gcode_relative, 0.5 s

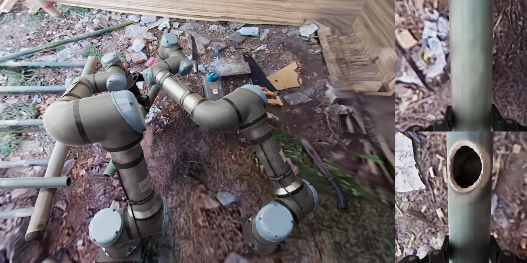R 782 169 138, 10 29 -95, -30 -90 -30, 47. L 591 236 137, -10 -30 -95, -30 -90 31, 46. Camera -196 -3 1070, 57 -3 -82, -3 -100 1

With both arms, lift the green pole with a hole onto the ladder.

T1 G91 G1 X0.1 Y0.1 Z0.1 A0.0 B0.0 C0.0 S5.9
T2 G91 G1 X0.1 Y0.1 Z0.0 A0.0 B0.0 C0.0 S7.0
